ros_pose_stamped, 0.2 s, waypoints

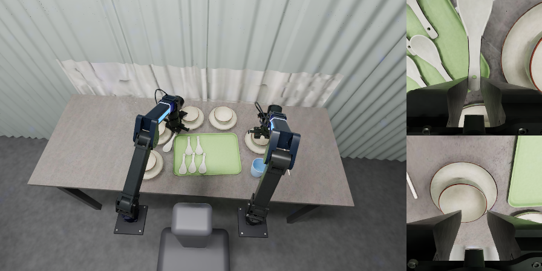R 397 -340 169, 24 1 -97, 1 100 1, 35. L 456 117 92, -10 -2 -99, 47 88 -7, 16. Camera -196 -45 1143, 52 1 -85, 3 -100 1
right_pose: {position: {x: 0.3973, y: -0.3403, z: 0.1689}, orientation: {x: 0.005, y: 0.992, z: 0.003, w: 0.123}}
right_gripper: {position: 0.0350}
left_pose: {position: {x: 0.4559, y: 0.1167, z: 0.0915}, orientation: {x: -0.245, y: -0.968, z: 0.023, w: 0.044}}
left_gripper: {position: 0.0163}

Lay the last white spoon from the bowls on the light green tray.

right_pose: {position: {x: 0.3981, y: -0.3412, z: 0.1727}, orientation: {x: 0.002, y: 0.992, z: 0.000, w: 0.127}}
right_gripper: {position: 0.0357}
left_pose: {position: {x: 0.4636, y: 0.1121, z: 0.0791}, orientation: {x: -0.146, y: -0.989, z: 0.012, w: 0.033}}
left_gripper: {position: 0.0000}
